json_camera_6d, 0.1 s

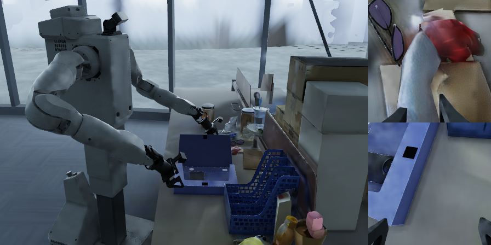R -24 254 1460, 60 55 59, 26 56 -79, 89. L 217 98 2094, 64 75 18, -14 34 -93, 26. Base. Head 19 55. Camera 884, 0 -94 -34
{"right": {"position": [-0.024, 0.254, 1.460], "rotation": [0.759, -0.621, -0.193, 0.258, 0.560, -0.788], "gripper": 0.089}, "left": {"position": [0.217, 0.098, 2.094], "rotation": [0.754, -0.572, -0.323, -0.140, 0.340, -0.930], "gripper": 0.026}, "base": [0.000, 0.000, 0.000], "head": [0.327, 0.956]}

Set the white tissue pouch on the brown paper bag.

{"right": {"position": [-0.024, 0.254, 1.460], "rotation": [0.760, -0.620, -0.193, 0.258, 0.560, -0.787], "gripper": 0.089}, "left": {"position": [0.216, 0.069, 2.072], "rotation": [0.754, -0.572, -0.323, -0.144, 0.336, -0.931], "gripper": 0.018}, "base": [0.000, 0.000, 0.000], "head": [0.327, 0.957]}
